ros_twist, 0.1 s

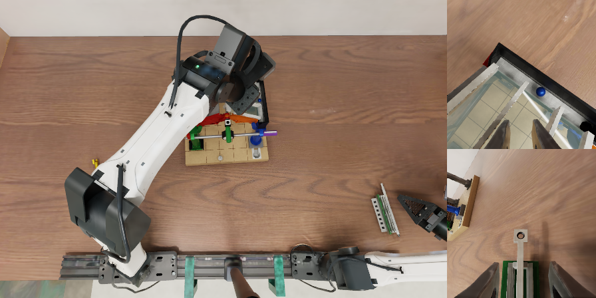R 172 -471 47, 71 59 -37, 8 -60 -80, 35. L 408 -30 215, 39 -42 -82, -76 -65 -2, 17. Camera 62 32 784, 33 -1 -94, 0 -100 0

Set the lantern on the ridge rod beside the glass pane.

right_twist: {linear: {x: 0.000, y: 0.000, z: 0.000}, angular: {x: 0.00, y: 0.00, z: 0.00}}
right_gripper: {position: 0.034}
left_twist: {linear: {x: 0.000, y: 0.000, z: 0.000}, angular: {x: 0.00, y: 0.00, z: 0.00}}
left_gripper: {position: 0.025}
